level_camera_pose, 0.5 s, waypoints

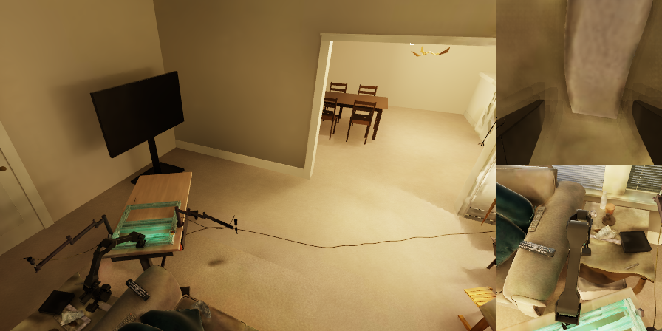R -1035 1744 1038, -3 100 2, -18 1 -98, 63. Camera 1856, 0 51 86, 100 0 0
R241936509497600502482501402063

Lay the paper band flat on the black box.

R241939509497600502483501402063
